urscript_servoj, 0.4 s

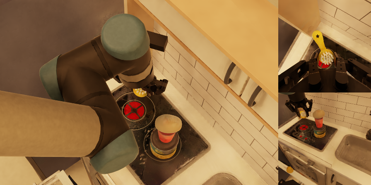R joints -192 -89 139 -151 -80 -43, 433 89 76, 22 13 -97, 53 -85 1, 37. Camera 156 -264 814, 31 40 -86, 79 -61 0
servoj([-3.3527, -1.5509, 2.4228, -2.6329, -1.3921, -0.7506])
rq_move(144)

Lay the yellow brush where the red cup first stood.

servoj([-3.3409, -1.4700, 2.4057, -2.6981, -1.3949, -0.7428])
rq_move(255)
